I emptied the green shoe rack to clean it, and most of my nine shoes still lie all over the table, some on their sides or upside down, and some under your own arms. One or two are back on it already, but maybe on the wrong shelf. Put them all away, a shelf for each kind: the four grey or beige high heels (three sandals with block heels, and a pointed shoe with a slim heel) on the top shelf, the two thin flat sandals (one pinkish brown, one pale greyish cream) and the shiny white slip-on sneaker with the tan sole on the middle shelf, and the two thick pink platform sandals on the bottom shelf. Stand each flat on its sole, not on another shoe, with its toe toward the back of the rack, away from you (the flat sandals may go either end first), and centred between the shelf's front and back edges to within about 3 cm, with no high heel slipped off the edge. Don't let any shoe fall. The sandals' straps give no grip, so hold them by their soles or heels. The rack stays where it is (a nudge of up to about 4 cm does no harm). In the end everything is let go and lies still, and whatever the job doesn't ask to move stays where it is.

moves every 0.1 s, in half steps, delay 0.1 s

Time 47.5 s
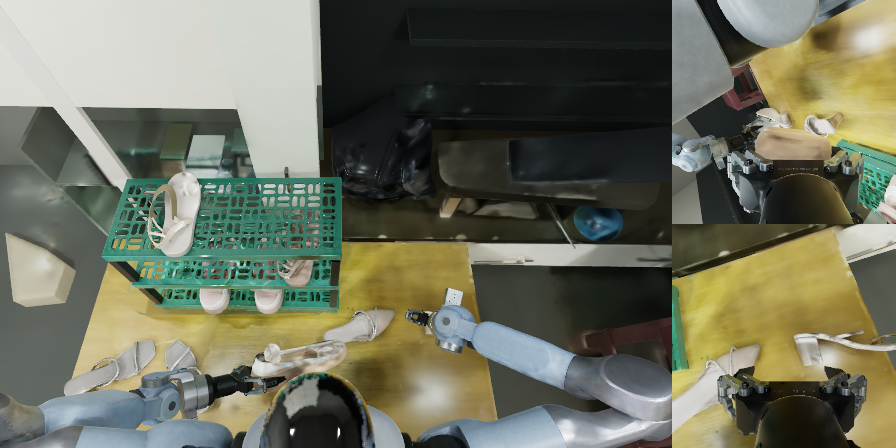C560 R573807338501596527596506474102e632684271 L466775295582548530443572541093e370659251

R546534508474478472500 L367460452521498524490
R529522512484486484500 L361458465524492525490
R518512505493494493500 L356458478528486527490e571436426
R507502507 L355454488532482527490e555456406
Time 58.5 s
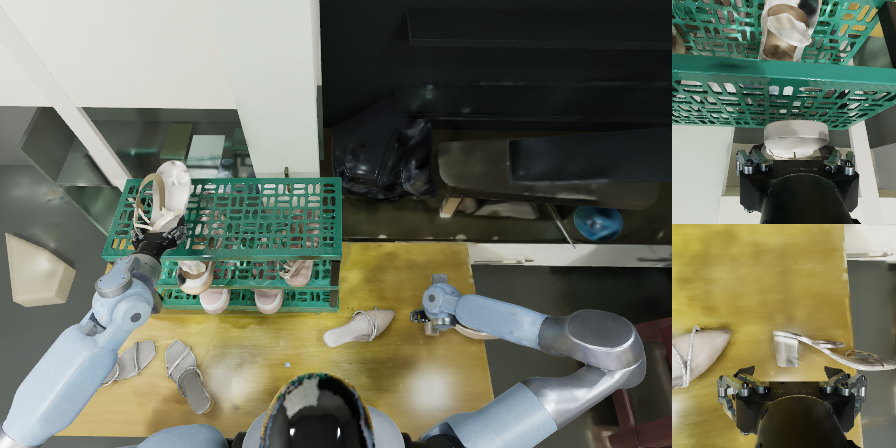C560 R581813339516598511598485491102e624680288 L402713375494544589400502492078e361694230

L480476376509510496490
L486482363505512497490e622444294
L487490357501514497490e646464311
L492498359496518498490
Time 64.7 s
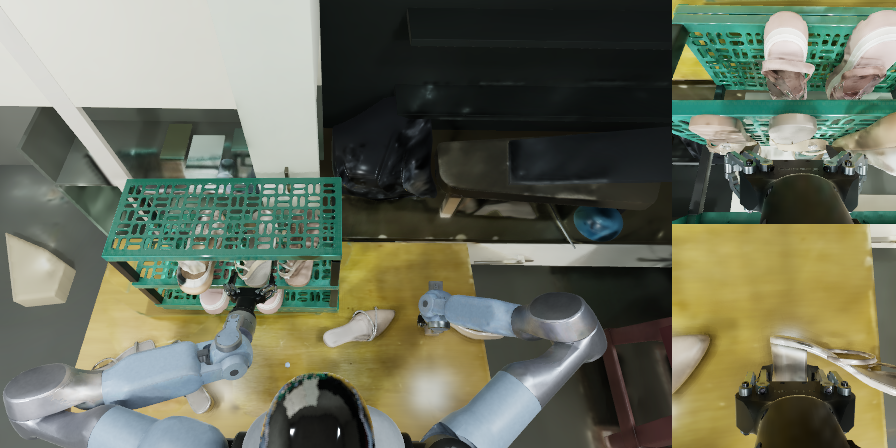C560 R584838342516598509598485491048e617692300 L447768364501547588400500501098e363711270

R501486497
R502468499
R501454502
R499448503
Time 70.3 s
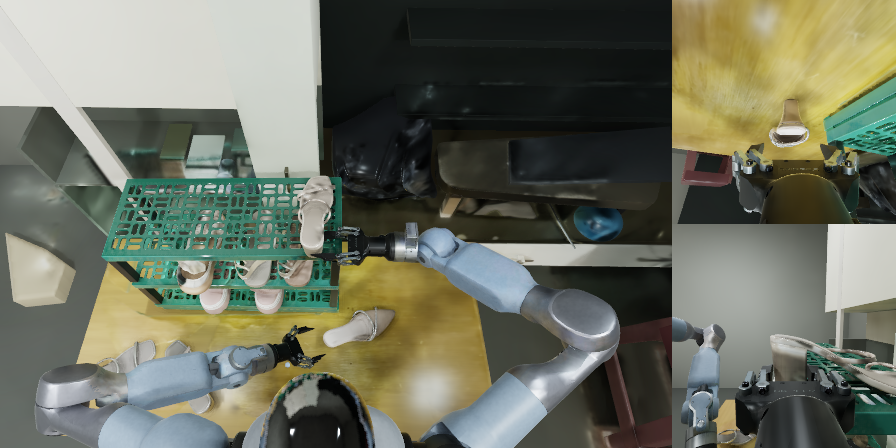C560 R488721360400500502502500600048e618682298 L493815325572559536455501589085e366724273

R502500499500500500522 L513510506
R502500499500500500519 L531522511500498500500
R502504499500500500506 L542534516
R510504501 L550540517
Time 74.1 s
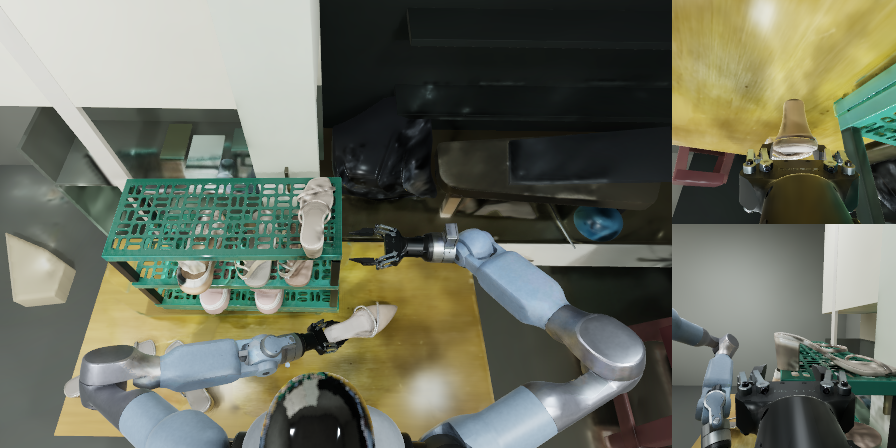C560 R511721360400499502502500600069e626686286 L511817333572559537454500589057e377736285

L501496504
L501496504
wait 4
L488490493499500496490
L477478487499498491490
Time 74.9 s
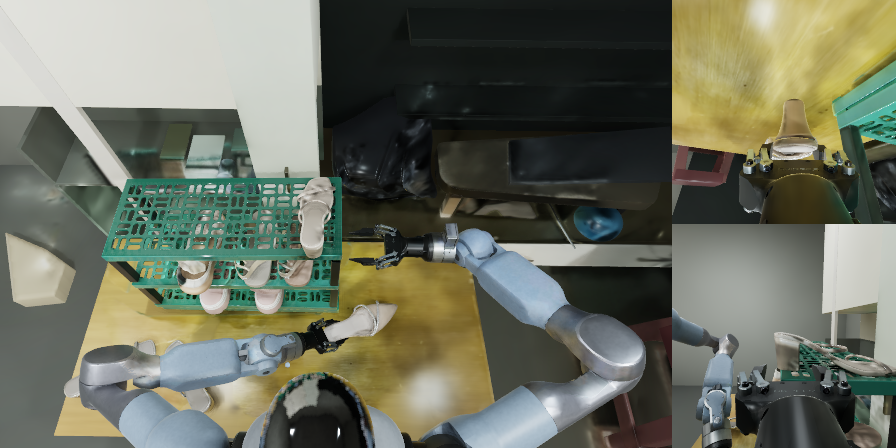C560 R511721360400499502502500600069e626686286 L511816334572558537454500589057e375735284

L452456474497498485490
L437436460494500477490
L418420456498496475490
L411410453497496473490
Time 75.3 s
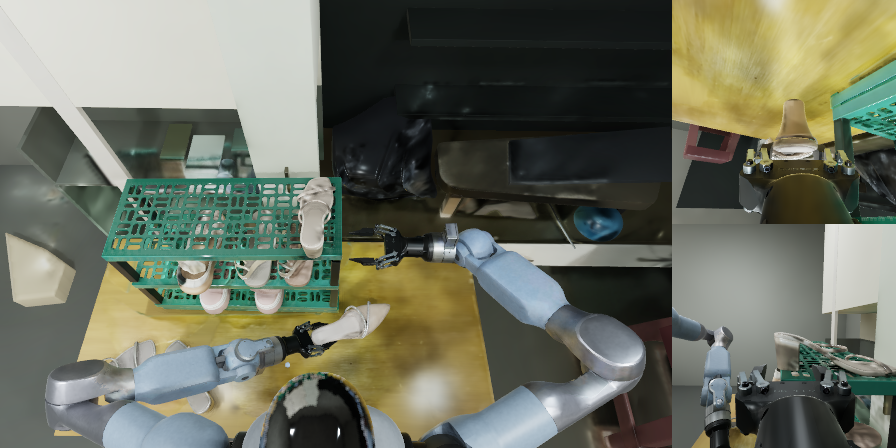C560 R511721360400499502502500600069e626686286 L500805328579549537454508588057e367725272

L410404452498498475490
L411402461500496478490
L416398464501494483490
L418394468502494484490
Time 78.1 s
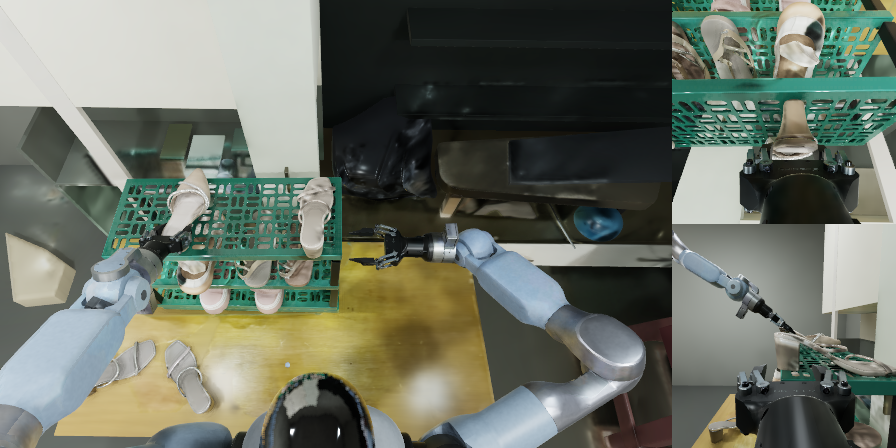C560 R511721360400499502502500600069e626686286 L408717372501559581400500501057e403625234

L498504501
hold
L497500502
L495498503
L495498503
L497498502
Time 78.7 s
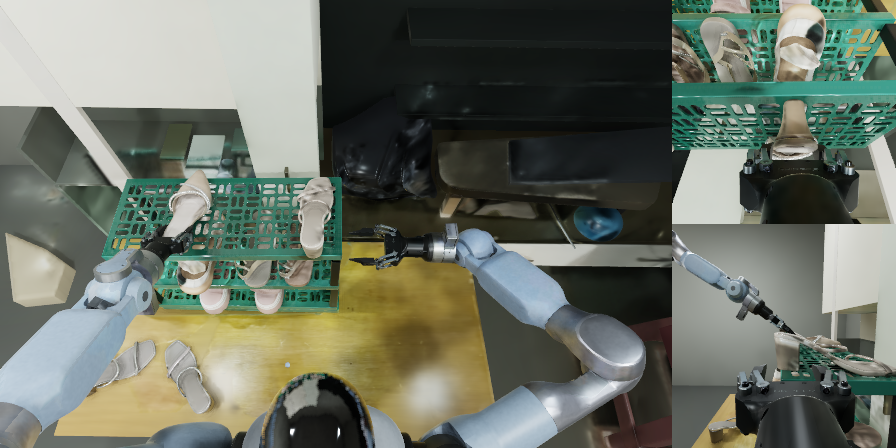C560 R511721360400499502502500600069e626686286 L408718373502559581400500502057e401626235

hold
hold
L497500499500500500530
L497500499500500500530
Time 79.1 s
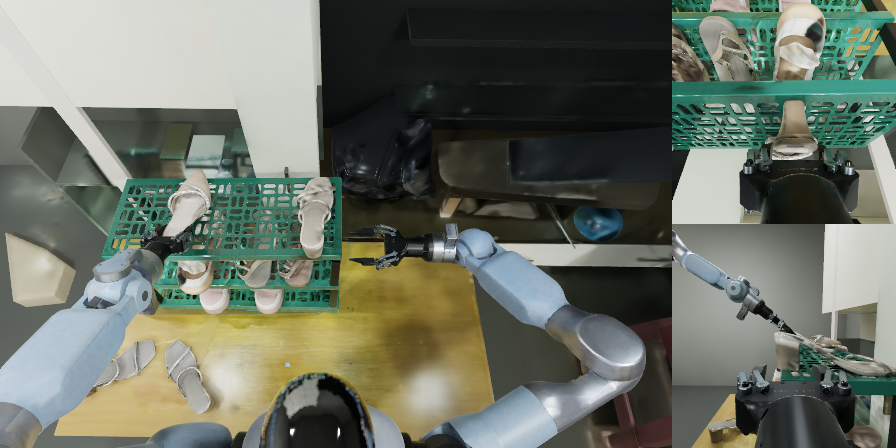C560 R511721360400499502502500600069e626686286 L408718373501559581400500502057e401626235

L500500500500500500526
L502504499500500500509
L502498492
L501494483
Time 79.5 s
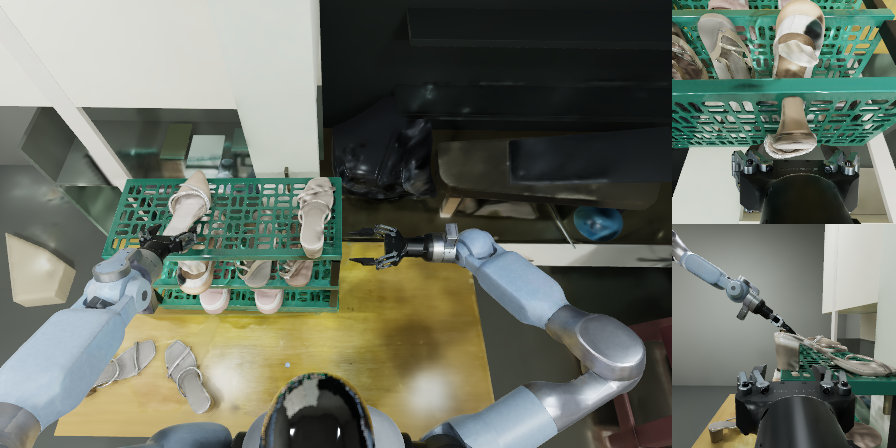C560 R511721360400499502502500600069e626686286 L408717373501558581400500501086e401626235

L498476465
L499464448
L497460435
L495466424
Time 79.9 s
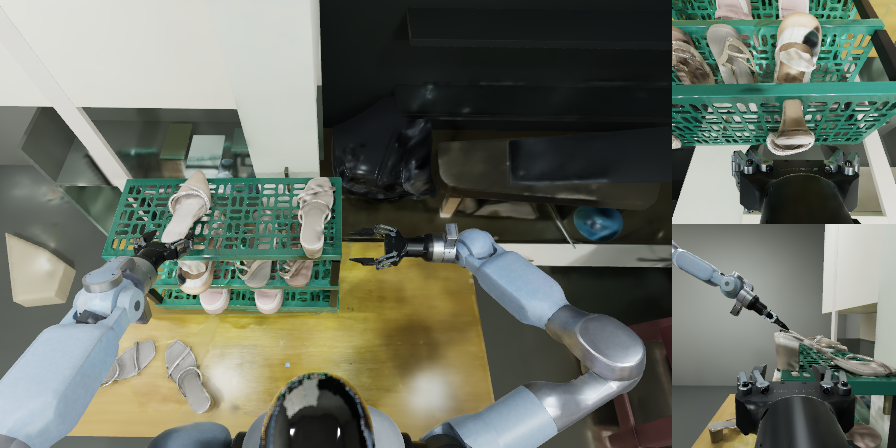C560 R511721360400499502502500600069e626686286 L408712365502559581400500502086e404626224

L493510428498504501500
L489552437497508499500e486532450
L491602446494510499500e457532486
L491628453494510499500
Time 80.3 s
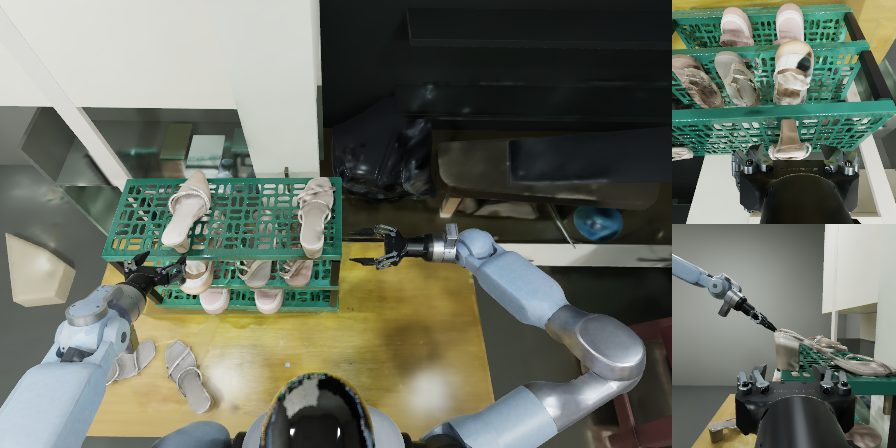C560 R511721360400499502502500600069e626686286 L406717352504560580400498506086e405630212

L493644454492510498500
L493648457492510498500
L493648457493506500500
L494648456492504503500
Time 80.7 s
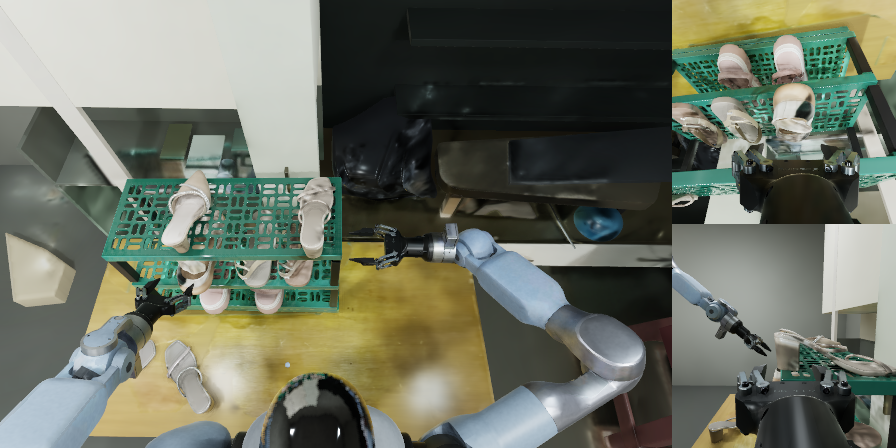C560 R511721360400500502502500600069e626686286 L404744344510562578401497515086e393636220

L501648454493504504500
L501648454496502505500
L503646447496496505500
L504644442497490507500e418612579
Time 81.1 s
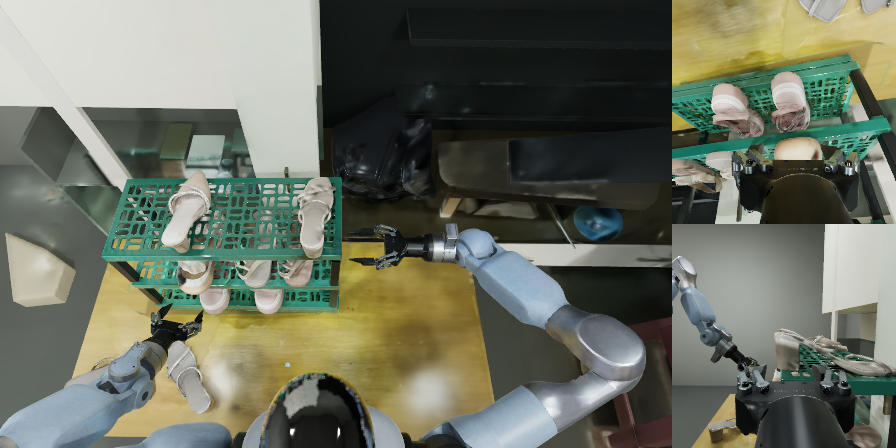C560 R511721360400500502502500600069e626686286 L403773337508563578402492517086e377649235

L512636432501482504500e422640564
L516632420502476503500
L520616400503466501500
L519602389503456498500
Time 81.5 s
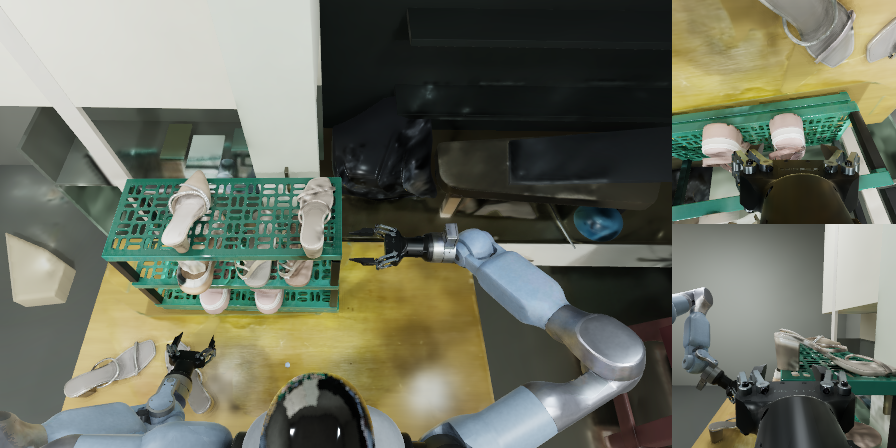C560 R511721360400500502502500600069e626686286 L405798324493559580401486502086e362678246

L522580385501456494500
L521562387503458493500
L515542403503464493500
L513532415499468491500
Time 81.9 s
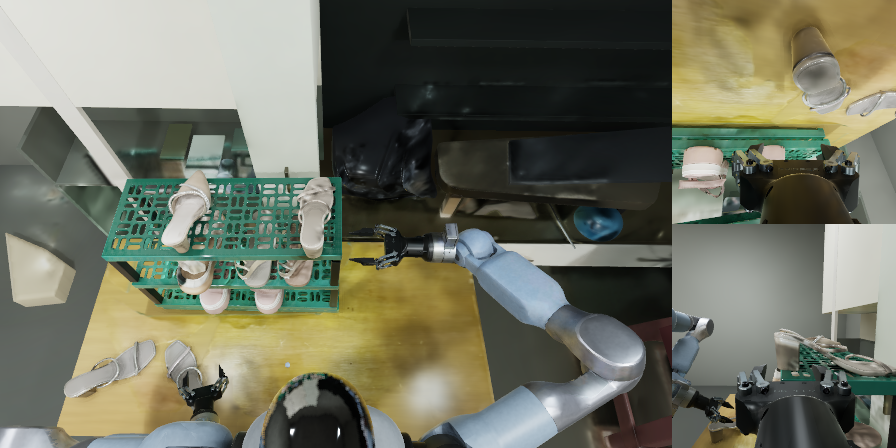C560 R511721360400500502502500600069e626686286 L408811303470556577405489471086e360712243

L508518422502470492500e529554363
L498512415502466492500e542542333
L490514401500462493500e553526335
L489512404500464493500
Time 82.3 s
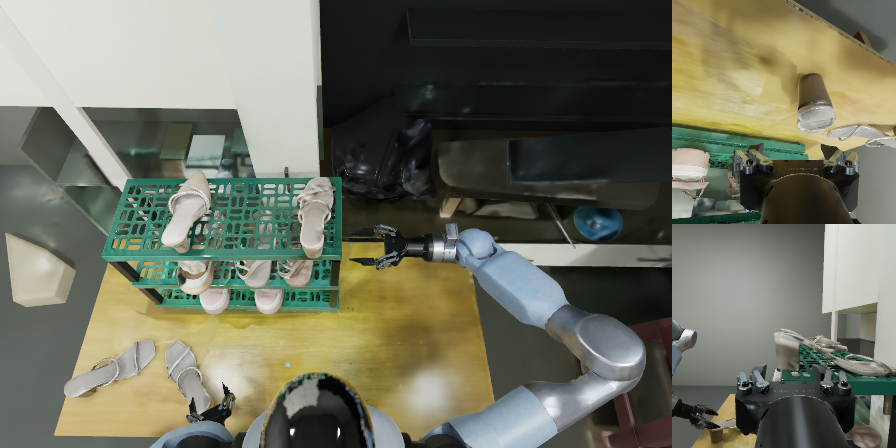C560 R511721360400500502502500600069e626686286 L411815288458557571413497451086e366725222

L495508431500474493500
L498506451499482496500
L499500477499492498500e524494453
L498500489e512492475
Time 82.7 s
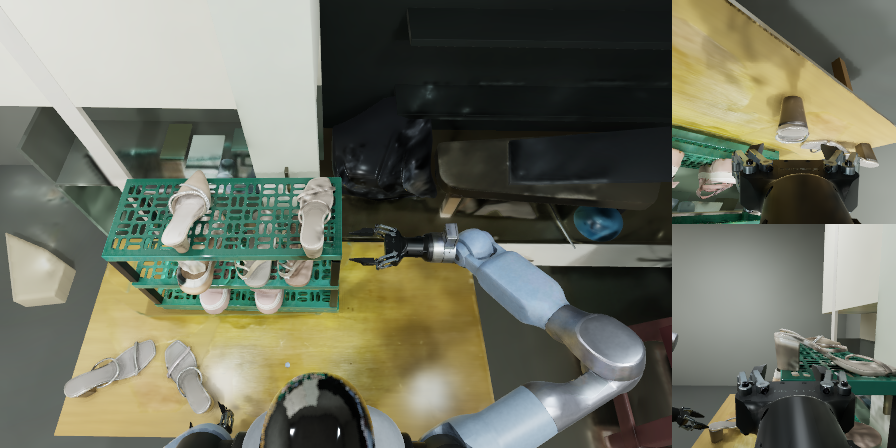C560 R511721360400500502502500600069e626686286 L411816276450558564422501438086e374727204

L494498499
hold
hold
hold
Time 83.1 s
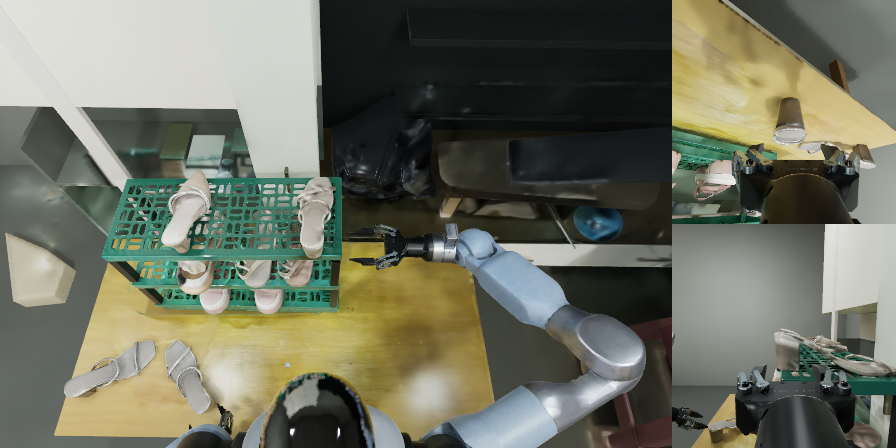C560 R511721360400500502502500600069e626686286 L410816275449559563422500437086e375726201

L496506508
L490510514
L479520530503498501500e516506480
L470530542e521510474
L457536543
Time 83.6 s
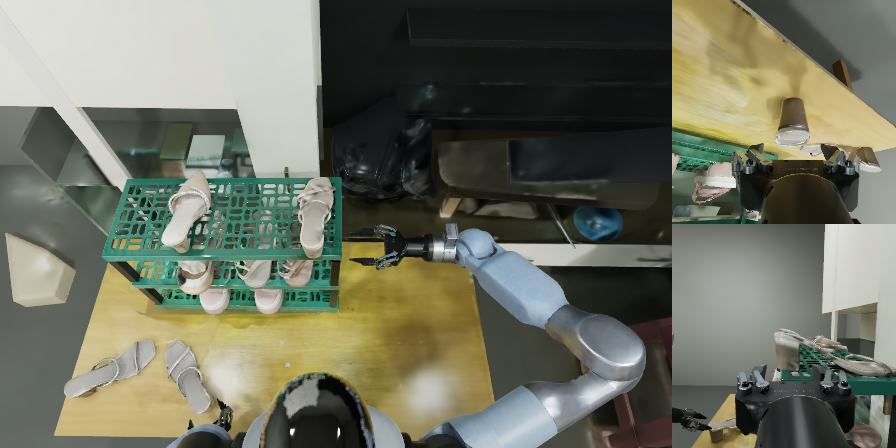C560 R511721360400500502502500600069e626686286 L408820279450559563422501437086e376727200

L456538549
L460534548e517520486
L466530542e529520468
L468524521
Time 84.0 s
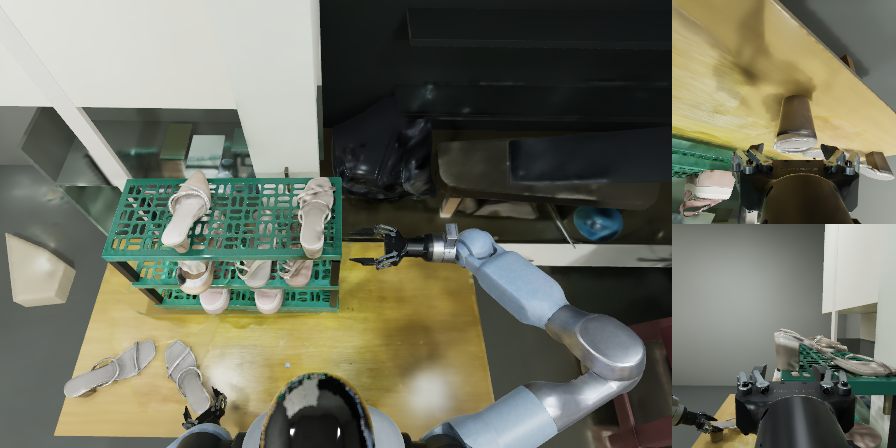C560 R511721360400500502502500600069e626686286 L401827289450559563422501437086e378730199

L476516518
L487510513e523514477
L492506510e528512470
L493504500
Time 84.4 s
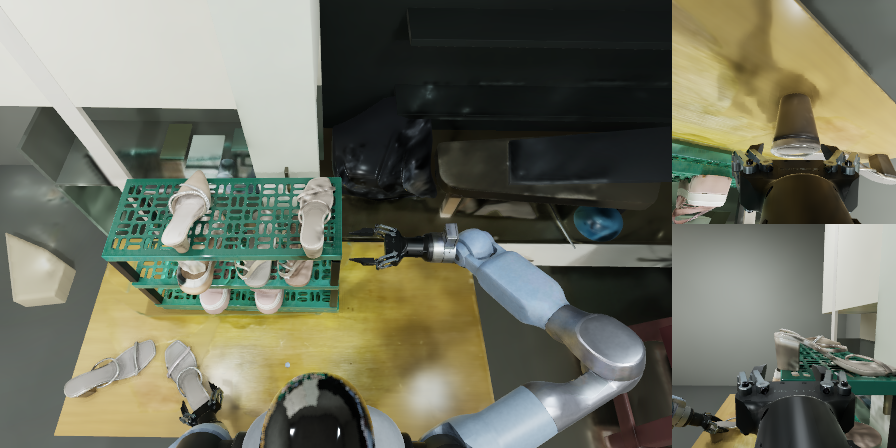C560 R511721360400500502502500600069e626686286 L398830292449559563423501437086e381732196

L496500501
hold
hold
hold
L499502498498498501460
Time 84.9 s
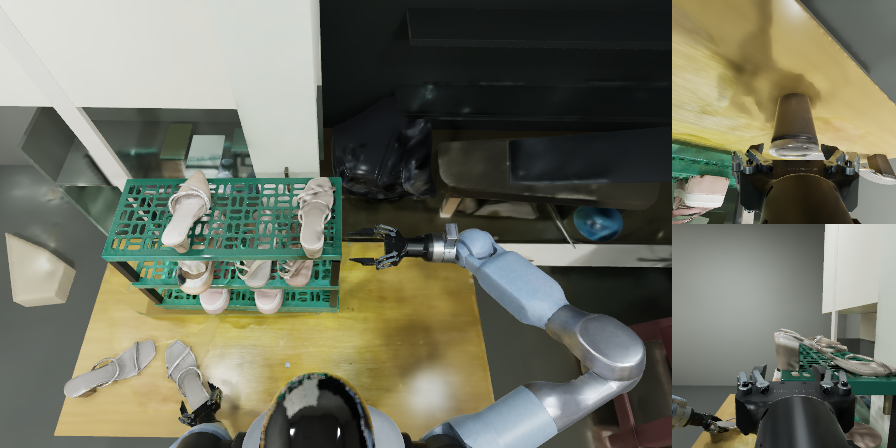C560 R511721360400500502502500600069e626686286 L397831292449558563423501436086e383733194

L499500498498498501460
L501500502500500500460
L501500502500500500460e520502479
L501500502500500500460e526504473
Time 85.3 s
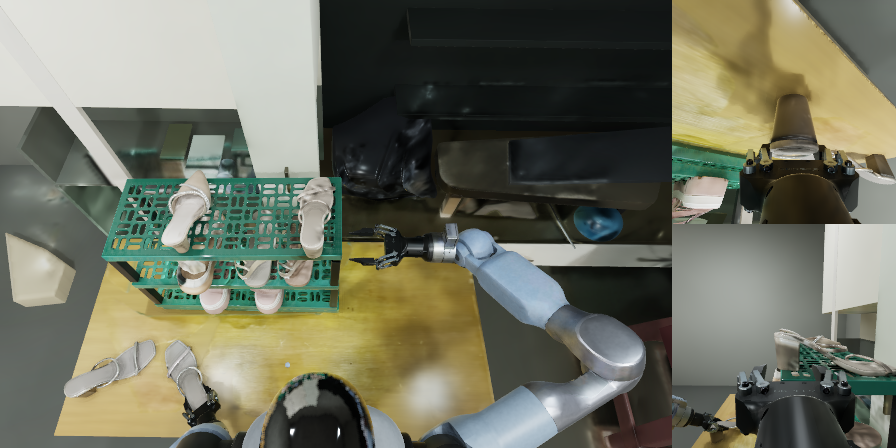C560 R511721360400500502502500600069e626686286 L397831292448559562423500436058e384733194

L500500500500500500460
hold
hold
L500492500e519498478
L500486500e519492475
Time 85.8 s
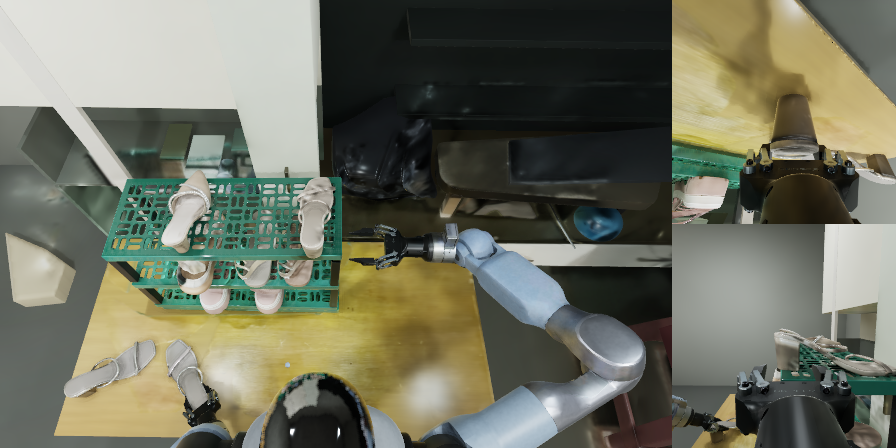C560 R511721360400500502502500600069e626686286 L397831292448559562423500436058e386733191

L497466499
L497452502
L499446503
L499448503
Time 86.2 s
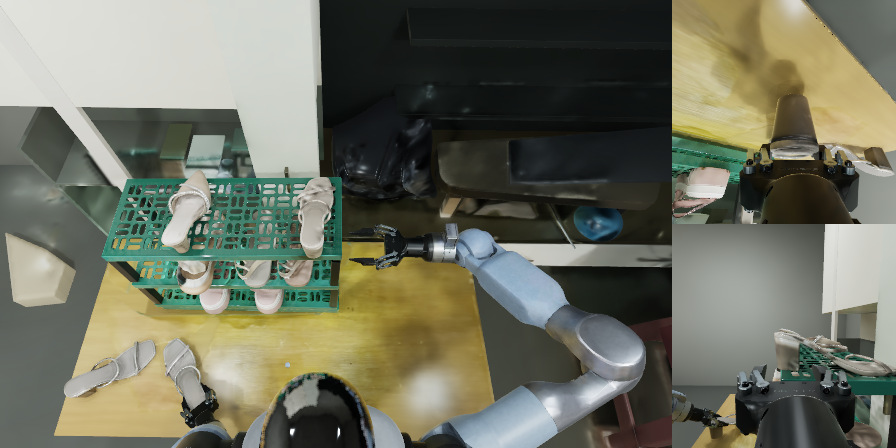C560 R511721360400500502502500600069e626686286 L397824292448559562423500436057e386730188

L499460503e504476485
L498472501e509484484
L497486499
L497494502
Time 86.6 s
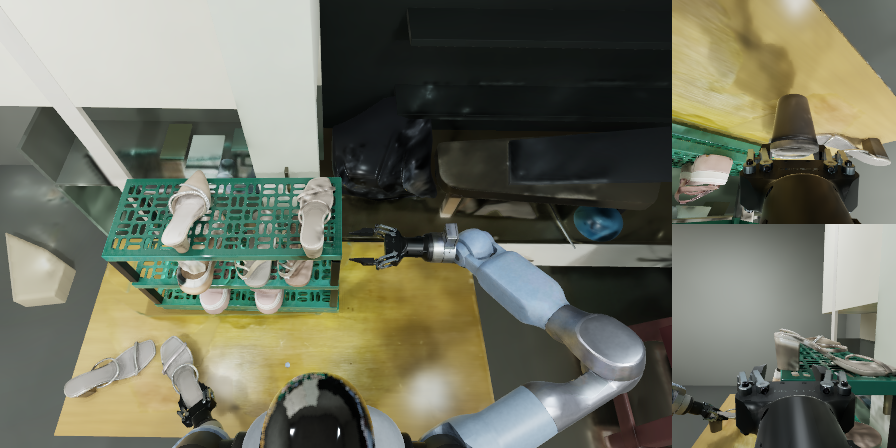C560 R511721360400500502502500600069e626686286 L397818292449559562423500436057e386725187

L497496502
L497496502
L497496502
L498496501
hold
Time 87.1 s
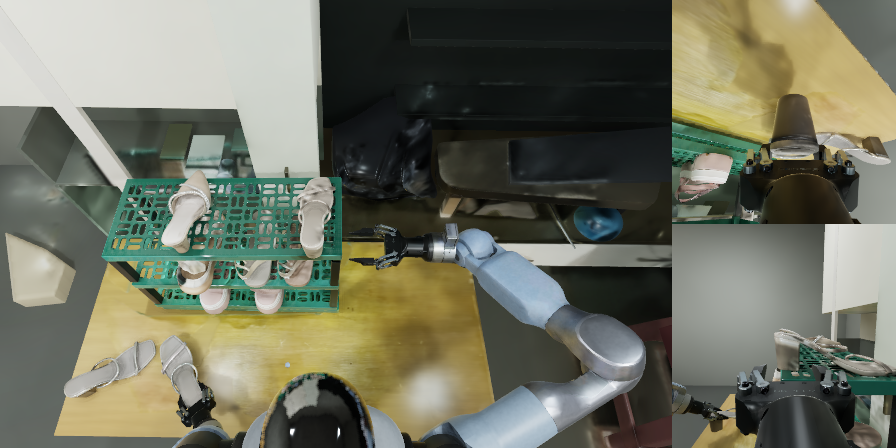C560 R511721360400500502502500600069e626686286 L397817292448559562423500436057e386725187

hold
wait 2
L484498508501496497490
L469496516499492496490
L435482536498484494490
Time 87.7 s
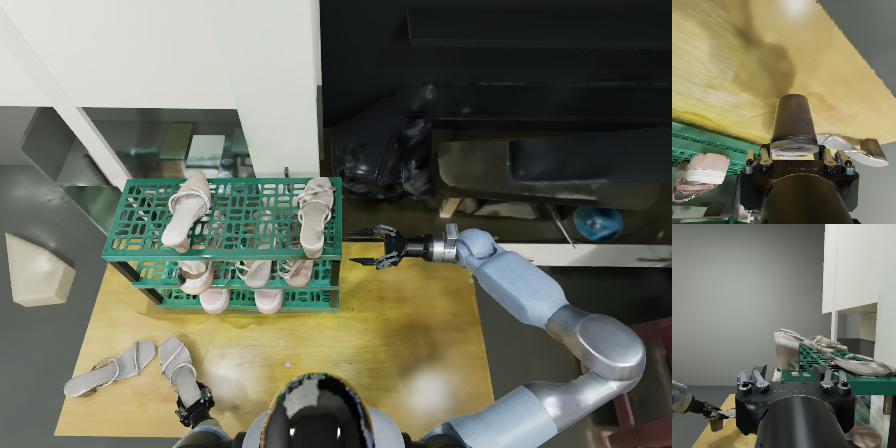C560 R511721360400500502502500600069e626686286 L395817292448560561425501434057e385725187

L412476552499478491490
L388458574502476492490
L378456576501472490490
L373444584502472492490
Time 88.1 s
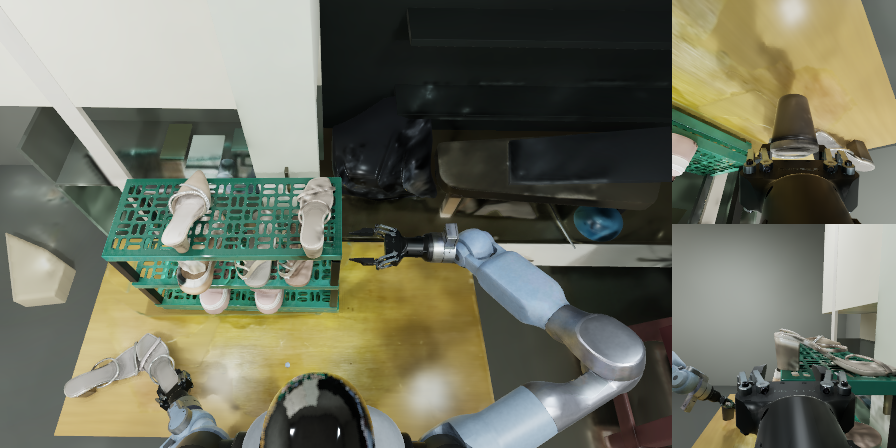C560 R511721360400500502502500600069e626686286 L377814301444567549437504422057e380725193

L376442585502474492490
L378432588502474492490
L380428587500474493490
L387418590503478493490
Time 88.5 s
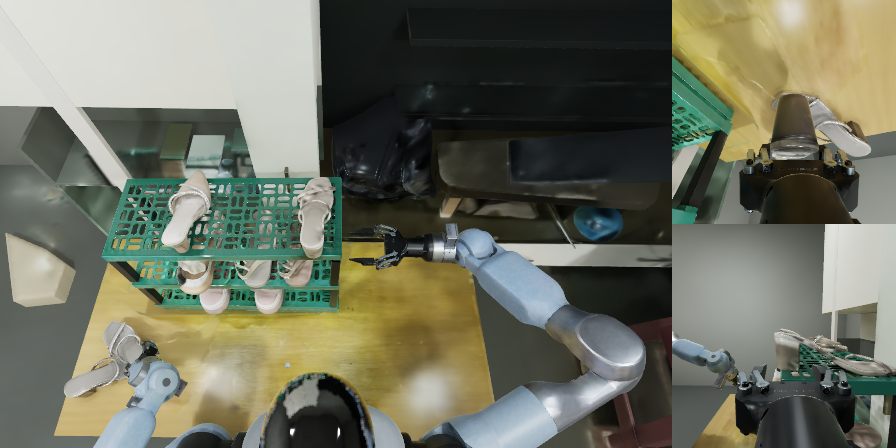C560 R511721360400500502502500600069e626686286 L354805316443574536454507411057e374729204

L393416588503480493490
L402408584501484494490e448450595
L410402584501486494490e447426598
L418394583501490497490
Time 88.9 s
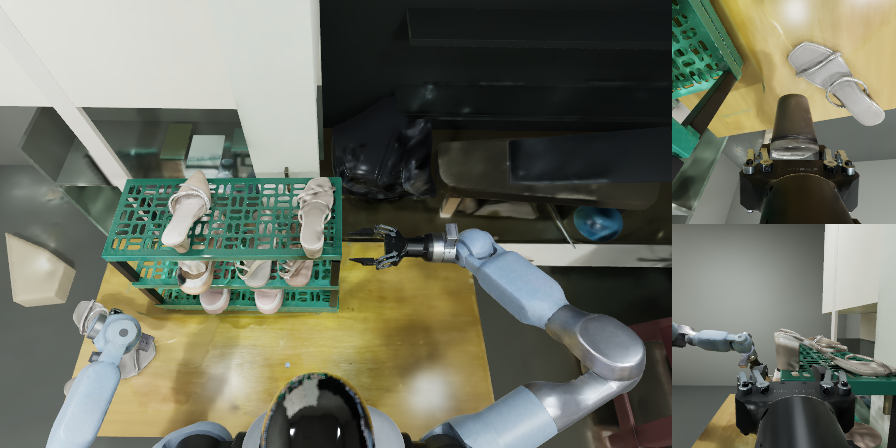C560 R511721360400500502502500600069e626686286 L336789333444578528466509406057e365724222

L429390581502492499490
L443382581503496501490
L454376579503500501490
L468372574503506501490
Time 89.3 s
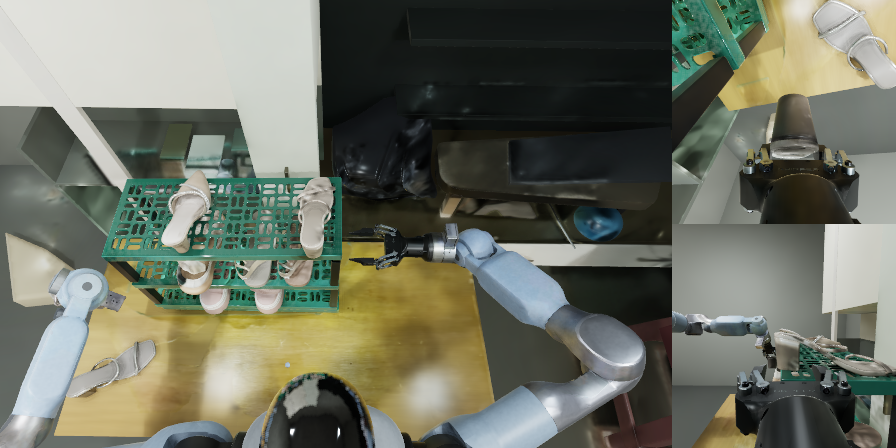C560 R511721360400500502502500600069e626686286 L324767349445579527469510406057e359710239

L480368571504510502490
L495368568506514506490
L507366565506518506490
L523366559506524506490
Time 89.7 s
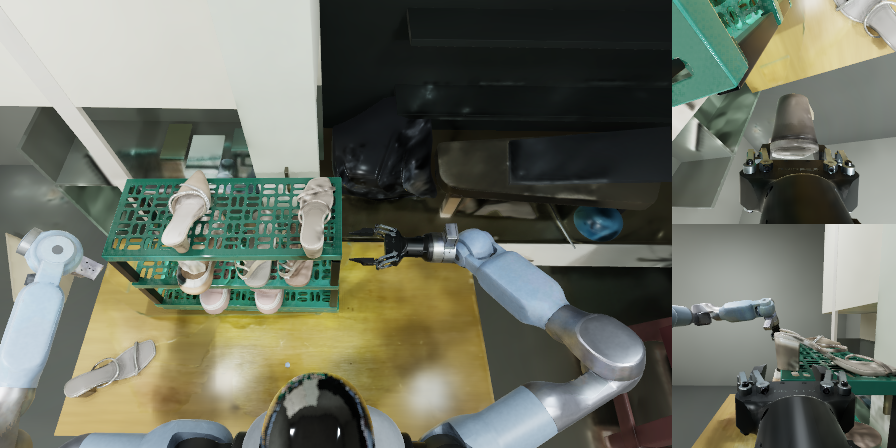C560 R511721360400500502502500600069e626686286 L322742364446577534460511409057e358696249

L530362557508526509490
L546368551511532509490
L558370548511538509490
L573380538509542511490
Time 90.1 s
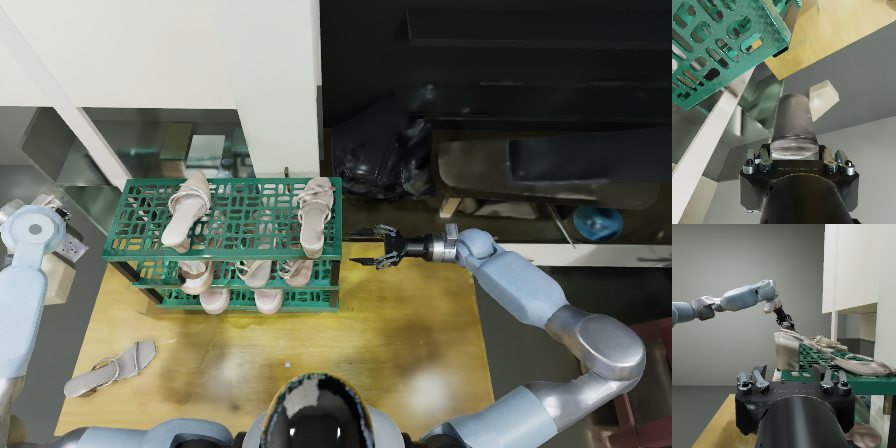C560 R511721360400500502502500600069e626686286 L330716374451572549440512421057e359689253

L583386534511546512490
L583408524511546512490
L578424513509544513490
L575454501508542512490
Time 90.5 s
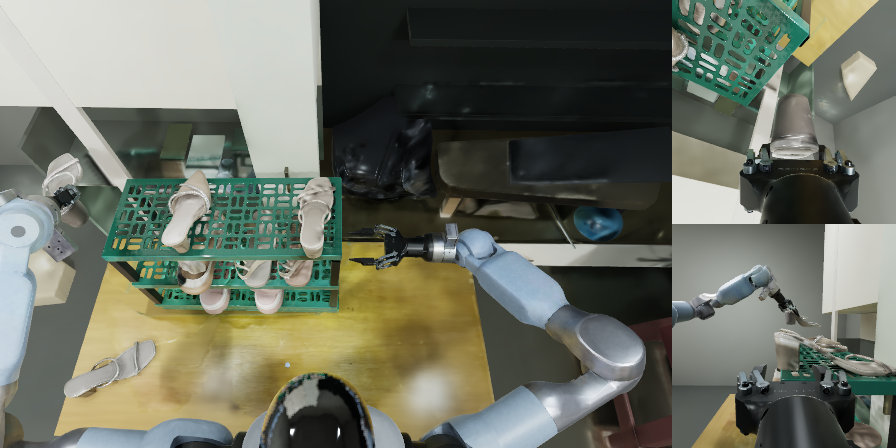C560 R511721360400500502502500600069e626686286 L347696381464565567417511445057e360686250

L573468483504546514490e543354385
L572500460504552514490e544388365
L566534437504556514490e536438363
L556582432502550511490e521496383
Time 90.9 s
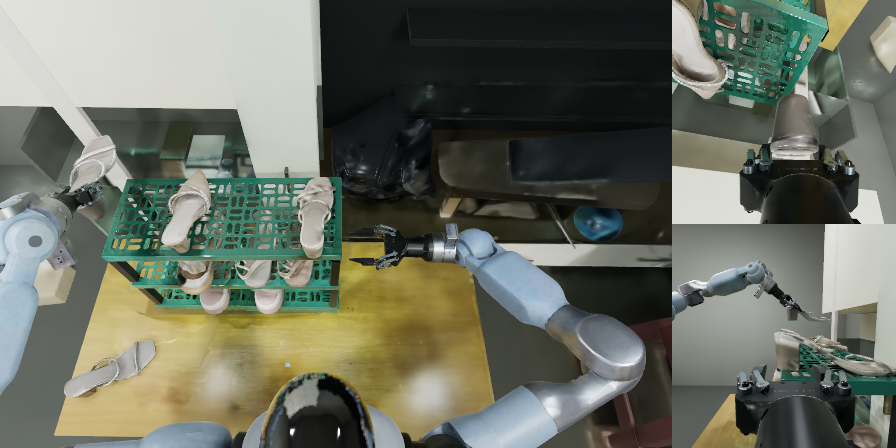C560 R511721360400500502502500600069e626686286 L363692382482560578404504474057e364670238

L551610440502544506490e515512411
L532604469498526501490
L508584490497510499490
L502558503e513468501
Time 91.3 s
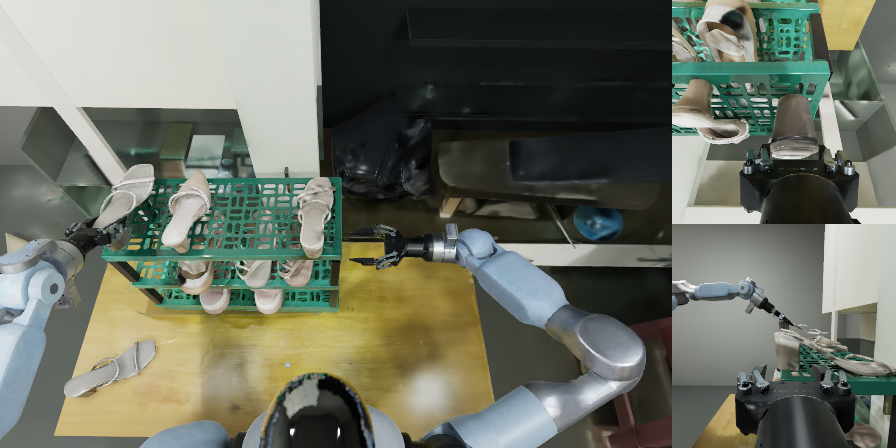C560 R511721360400500502502500600069e626686286 L372711373500559581400500500057e367670223

L501542504e514458507
L493526500
L497514499
L496502501
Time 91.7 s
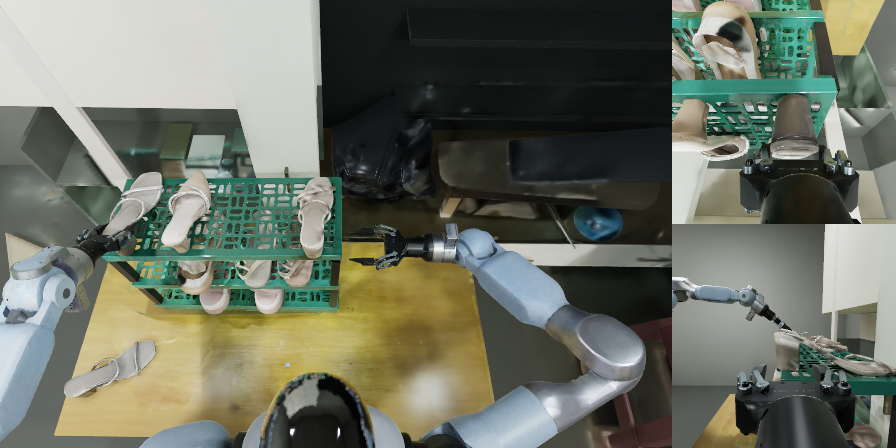C560 R511721360400500502502500600069e626686286 L372719374502559581400500502057e369666224

L496498501e507484500
L496498501e507484500
L496498501
L496496501
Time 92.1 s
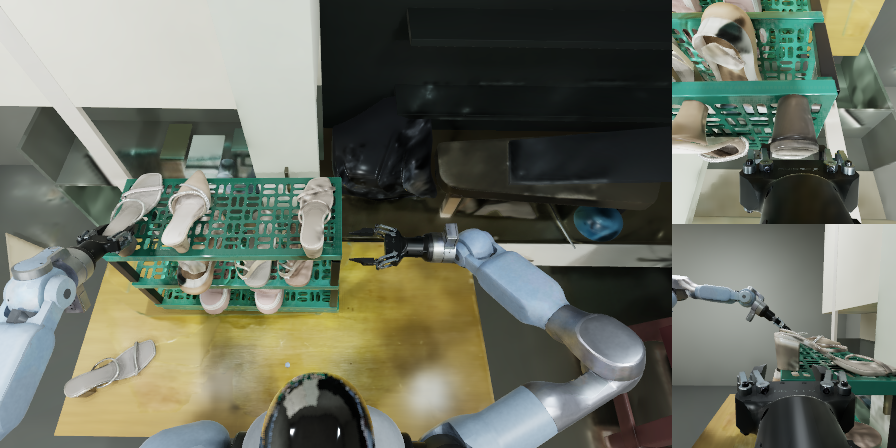C560 R511721360400500502502500600069e626686286 L372720374502559581400500502057e369664224

L497498502
L498498501
hold
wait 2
L500498500501500502528
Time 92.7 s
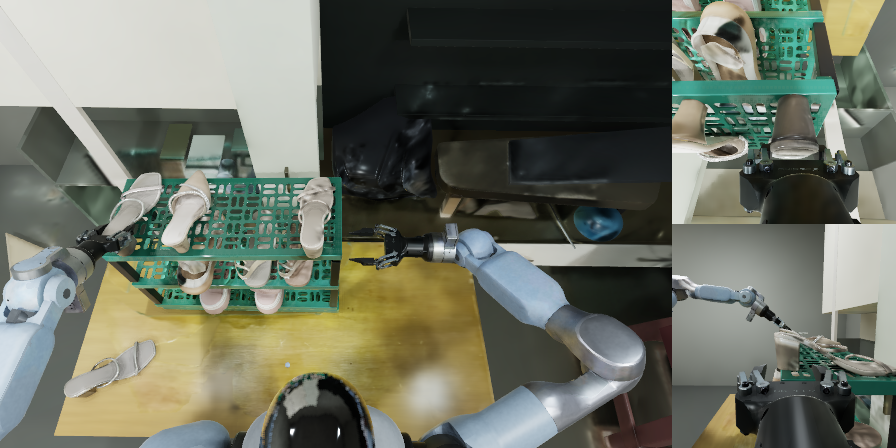C560 R511721360400500502502500600069e626686286 L372719374501559581400501501057e369664224

L500498500501500502528
L499502498500500500524
L499504498500500500508e511478502
L499498491e517468496
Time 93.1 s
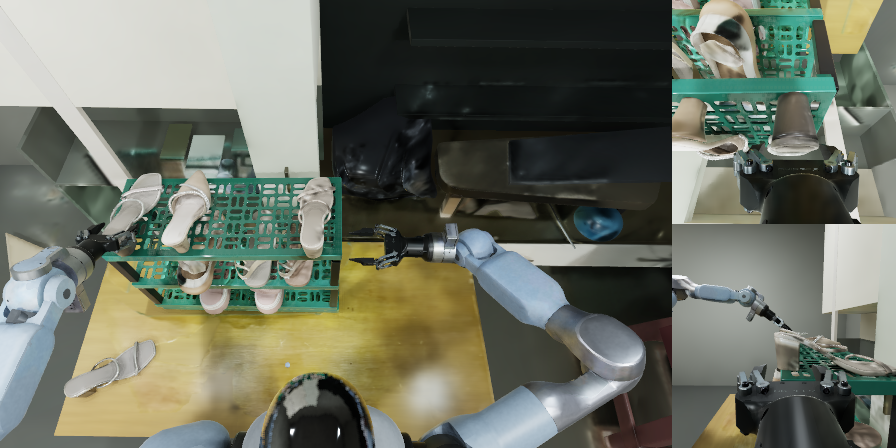C560 R511721360400500502502500600069e626686286 L372718374501558581400500501083e370663223

L501496483
L500478464
L501464447
L492456426498500501500e562446435
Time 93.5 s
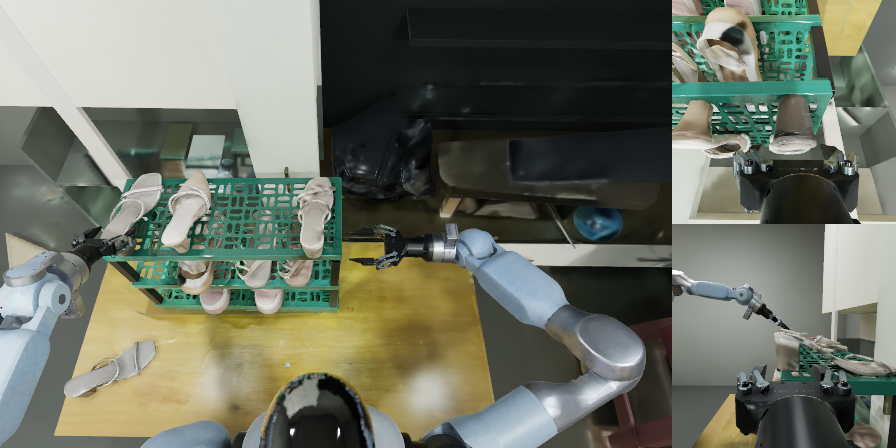C560 R511721360400500502502500600069e626686286 L372715369501559581400500501084e375658219

L489458411496504501500e576442430
L469490403489508505500
L453524401486512507500
L439564408484514506500
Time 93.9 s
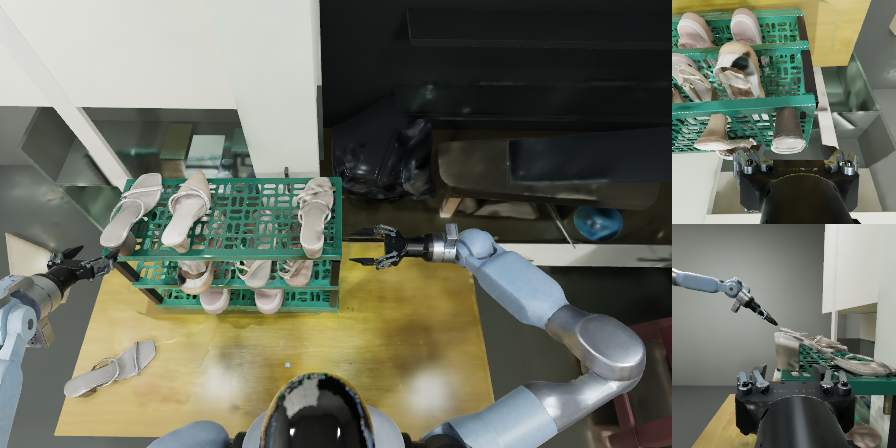C560 R511721360400500502502500600069e626686286 L369711351504563577400497508084e386650207

L427586416484516506500e511486502
L426606425483518504500e496488522
L421612425483518507500
L426616432483520504500
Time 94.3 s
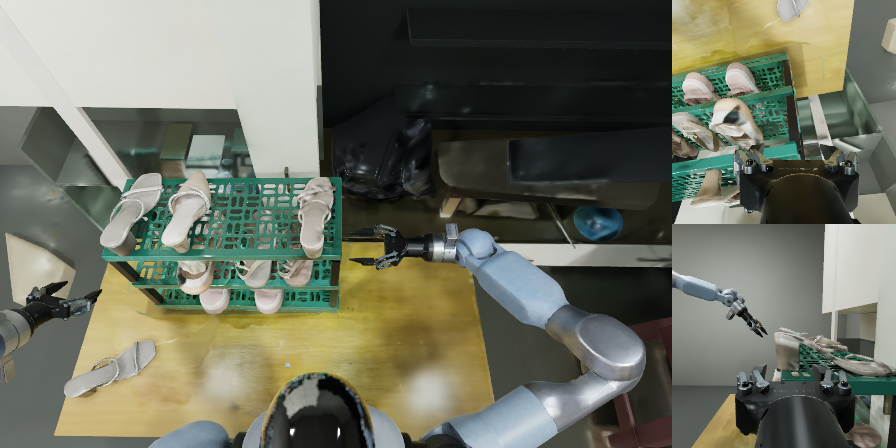C560 R511721360400500502502500600069e626686286 L355729334511572568403493523084e387649206

L428616435485522503500
L427620438486522504500
L429620437486520504500e454522562
L431622440485522503500e453528570
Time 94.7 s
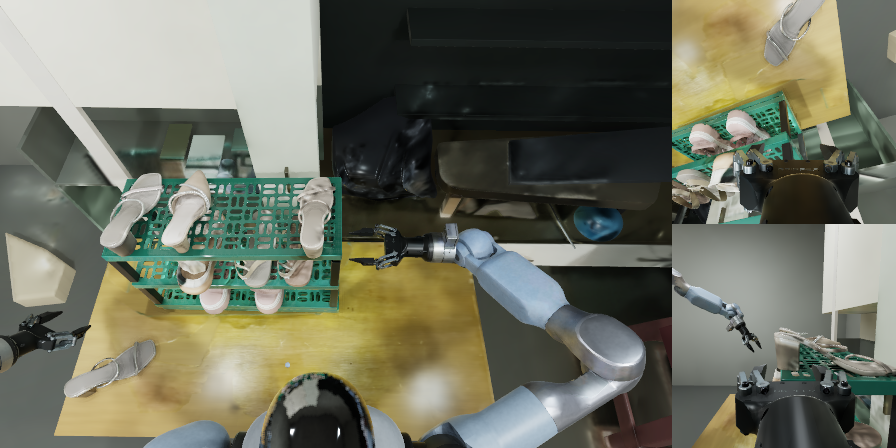C560 R511721360400500502502500600069e626686286 L342752322520579558409493540084e378655214

L431626436482524505500
L433626439483526507500
L432624442484526508500
L435626442482528509500e458570571
